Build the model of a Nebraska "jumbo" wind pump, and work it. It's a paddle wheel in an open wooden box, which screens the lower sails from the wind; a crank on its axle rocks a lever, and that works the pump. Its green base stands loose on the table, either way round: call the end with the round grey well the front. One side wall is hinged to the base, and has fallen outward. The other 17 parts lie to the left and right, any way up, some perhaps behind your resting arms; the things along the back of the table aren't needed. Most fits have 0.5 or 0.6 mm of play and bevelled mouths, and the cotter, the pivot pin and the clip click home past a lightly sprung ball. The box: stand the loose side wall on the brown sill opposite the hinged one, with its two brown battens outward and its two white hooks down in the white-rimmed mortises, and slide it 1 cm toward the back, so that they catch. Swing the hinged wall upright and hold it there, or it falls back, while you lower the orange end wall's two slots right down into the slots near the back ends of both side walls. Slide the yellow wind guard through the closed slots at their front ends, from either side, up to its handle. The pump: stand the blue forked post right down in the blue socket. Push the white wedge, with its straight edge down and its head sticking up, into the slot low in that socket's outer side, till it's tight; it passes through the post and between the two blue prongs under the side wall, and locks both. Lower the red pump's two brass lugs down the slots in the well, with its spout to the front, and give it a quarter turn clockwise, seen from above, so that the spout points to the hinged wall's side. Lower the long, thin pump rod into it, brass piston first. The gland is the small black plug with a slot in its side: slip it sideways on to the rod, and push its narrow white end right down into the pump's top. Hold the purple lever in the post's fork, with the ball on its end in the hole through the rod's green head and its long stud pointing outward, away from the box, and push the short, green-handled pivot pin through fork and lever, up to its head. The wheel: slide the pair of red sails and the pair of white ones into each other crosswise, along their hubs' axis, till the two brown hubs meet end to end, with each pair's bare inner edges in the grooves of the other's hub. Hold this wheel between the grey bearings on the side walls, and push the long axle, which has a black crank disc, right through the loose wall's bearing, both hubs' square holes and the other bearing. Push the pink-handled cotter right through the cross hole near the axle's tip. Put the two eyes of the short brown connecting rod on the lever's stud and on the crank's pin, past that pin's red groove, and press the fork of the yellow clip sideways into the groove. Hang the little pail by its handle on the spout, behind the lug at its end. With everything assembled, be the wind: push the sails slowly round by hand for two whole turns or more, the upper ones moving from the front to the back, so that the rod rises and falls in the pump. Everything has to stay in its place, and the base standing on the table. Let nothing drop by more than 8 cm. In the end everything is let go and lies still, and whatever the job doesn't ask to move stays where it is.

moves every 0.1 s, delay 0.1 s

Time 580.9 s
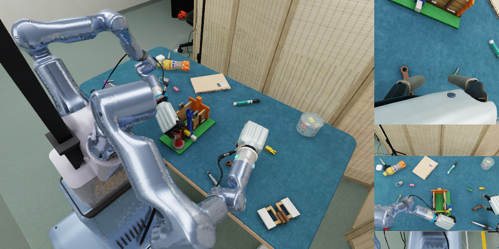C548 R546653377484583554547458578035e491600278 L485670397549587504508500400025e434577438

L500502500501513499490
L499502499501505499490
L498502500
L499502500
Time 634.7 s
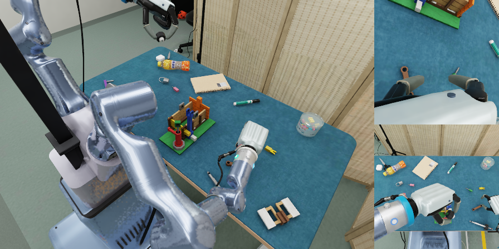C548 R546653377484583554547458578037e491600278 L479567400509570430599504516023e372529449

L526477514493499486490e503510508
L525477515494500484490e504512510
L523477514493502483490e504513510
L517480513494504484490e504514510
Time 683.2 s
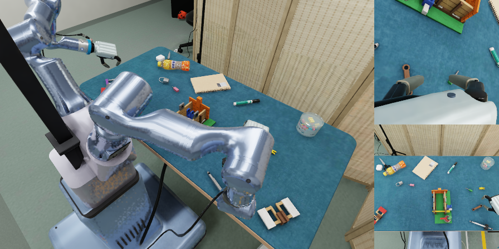C548 R545649375480584551532457584038e521577301 L393659507497598518594497533033e368566463

R493495495498481492500
R492496495498481493500
R490497497498481493500
R489497498498481493500
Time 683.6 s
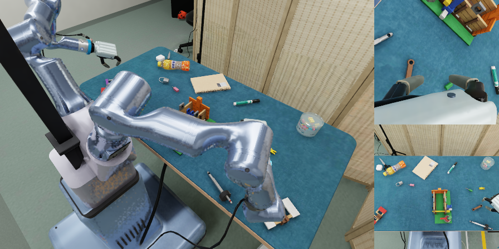C548 R542647373476587542504457590038e522578305 L393659507497598518594497533033e368566463

R487497500498481494500
R487497500498482493500
R486497501498482493500
R485498502498481494500
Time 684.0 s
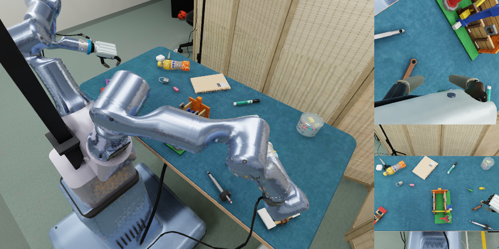C548 R537645373475591534477461589038e524580310 L393659507497598518594497533033e368566463

R483498503498481494500
R482499504498481494500
R481499505498481494500
R480499506499481494500
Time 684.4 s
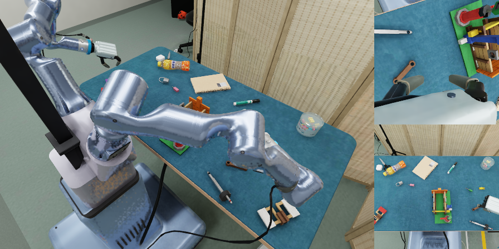C548 R531645375476594525451466580038e525581317 L393659507497598518594497533033e368566463

R479499507499481493500
R478499507498481493500
R477498508497481494500
R477498509498482494500
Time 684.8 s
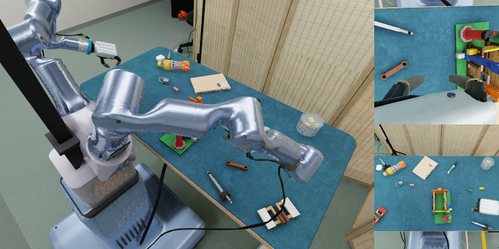C548 R521644378480597516426474563038e526578327 L393659507497598518594497533033e368566463

R475499510498482494500
R475500511497482494500
R474500513497481493500
R473500513498481493500
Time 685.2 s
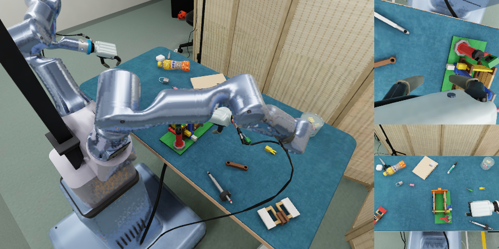C548 R510644383485598509411483541038e525570338 L393659507497598518594497533033e368566463

R472500514498482493500
R471501515498482493500
R470502517498482493500
R469503518498481493500
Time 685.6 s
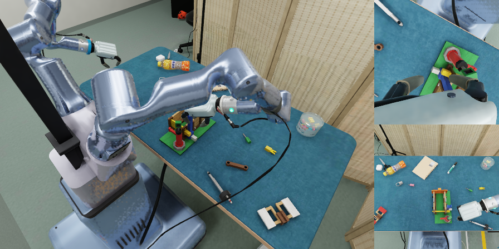C548 R498644389493600504402492518038e522564349 L393659507497598518594497533033e368566463

R481502511499489496500
R481503510499490496500
R480505510498489495500
R477503513499488496500
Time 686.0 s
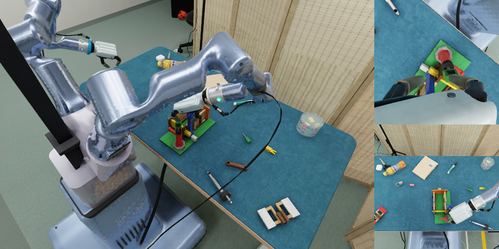C548 R491645393498600502400498504038e519562357 L393659507497598518594497533033e368566463

R487510507499493498500
R494514503499497499500
R498515500
R499513500
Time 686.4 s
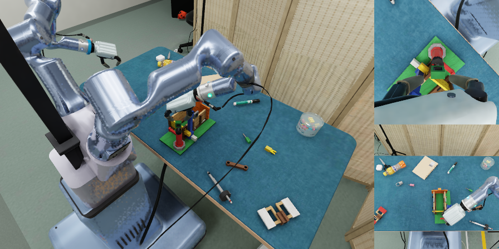C548 R487649395499600501400500497038e516563362 L393659507497598518594497533033e368566463

R499511500500499499500
R499509500
R500509500
R500509501
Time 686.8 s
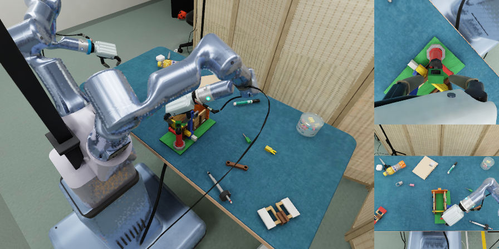C548 R486652396500600501400500496038e515566363 L393659507497598518594497533033e368566463

R500509500499499499500
R500506500
R500502499
hold
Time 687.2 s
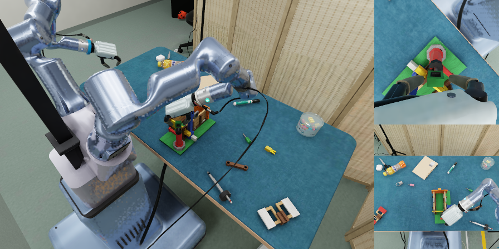C548 R486654396501600501400501495038e515568364 L393659507497598518594497533033e368566463

hold
hold
R501501498500501501461
R501501498500501501461
R502501499500508500480
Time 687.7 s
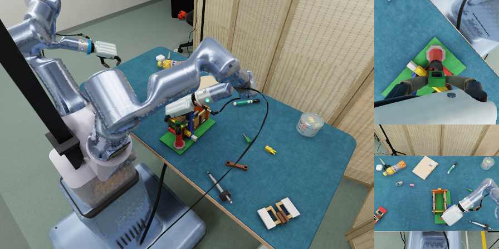C548 R486654396500600501400500496024e516567362 L393659507497598518594497533033e368566463

R501501500499514500480
R501500500499518500480
R501500499500518500490
R501500499500518500490
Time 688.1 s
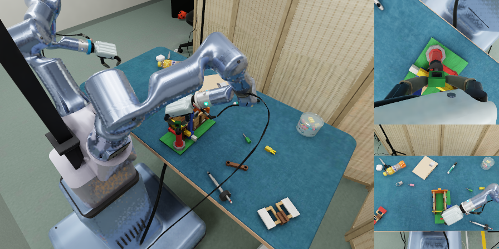C548 R486654396500600501401500517024e518561357 L393659507497598518594497533033e368566463

R501501499500519500490
R501501499500519500490
R502501499499519500490
R502500500499518500490
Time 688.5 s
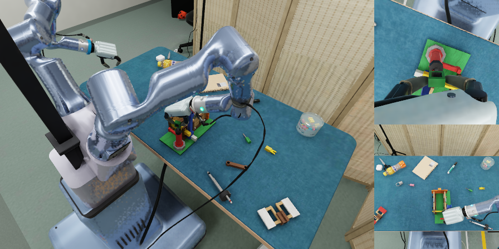C548 R486654396500600501409500542024e521556349 L393659507497598518594497533033e368566463

R501501499499518500490
R501501499499519500490
R501501499499519500490
R501501499499511500490
